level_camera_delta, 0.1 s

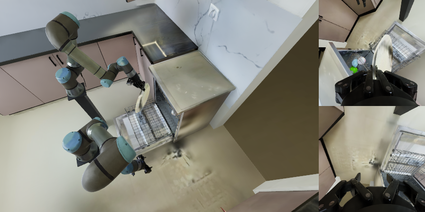R -88 1223 228, 39 88 27, -56 0 83, 87. L -139 969 786, 44 89 -16, -82 46 33, 9. Camera 1681, 0 84 54, 100 0 0

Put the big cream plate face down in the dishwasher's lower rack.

R500500500500500500501 L503539502494491486491
